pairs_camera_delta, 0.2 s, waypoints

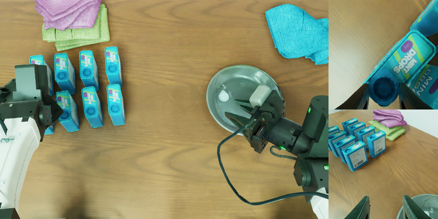R 149 1 739, -75 -41 52, 61 -74 28, 32. L -307 19 842, -33 3 94, 68 -68 26, 30. Camera 915, 2 -33 -94

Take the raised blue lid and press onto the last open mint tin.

R: rotation rx=-0.1 ry=+0.0 rz=+0.0 grip=+1 | L: position x=-2 y=-2 z=+2 rotation rx=-0.6 ry=+0.0 rz=+0.0 grip=-11
